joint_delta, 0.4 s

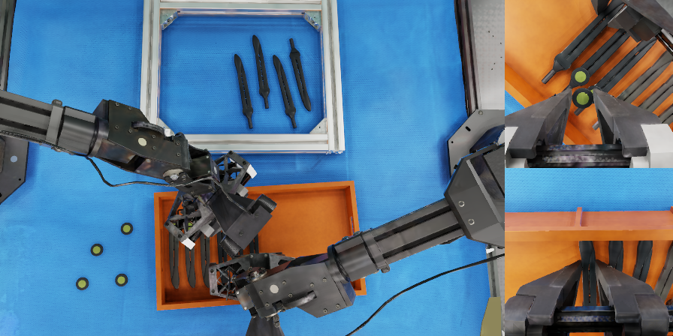R joints 25 35 -8 -6 65 -67, -181 -25 17, 11 0 -99, -7 100 -1, 12. L joints -7 16 21 -23 35 50, -98 24 53, -27 -31 -91, -77 64 0, 20. Camera -162 16 787, 19 -4 -98, 1 -100 4

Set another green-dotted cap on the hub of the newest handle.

R500500500500500500493 L512521461491507516493
